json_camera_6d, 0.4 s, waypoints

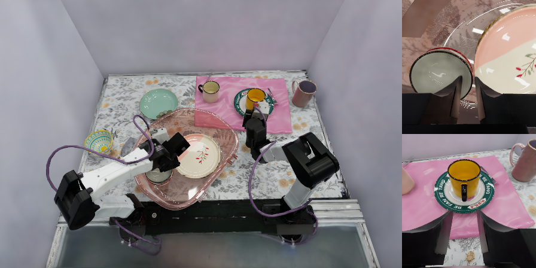R 242 -84 1028, 21 -76 61, 98 17 -13, 42. L -129 122 928, -11 3 99, 94 -33 12, 24. Camera 952, -3 -51 -86
{"right": {"position": [0.242, -0.084, 1.028], "rotation": [0.001, -0.627, -0.779, 0.977, 0.167, -0.133], "gripper": 0.042}, "left": {"position": [-0.129, 0.122, 0.928], "rotation": [-0.336, -0.942, -0.006, 0.935, -0.334, 0.118], "gripper": 0.024}}

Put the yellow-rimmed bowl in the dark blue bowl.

{"right": {"position": [0.242, -0.083, 1.028], "rotation": [0.001, -0.627, -0.779, 0.977, 0.168, -0.134], "gripper": 0.042}, "left": {"position": [-0.137, 0.080, 0.878], "rotation": [-0.318, -0.948, 0.007, 0.943, -0.315, 0.110], "gripper": 0.024}}
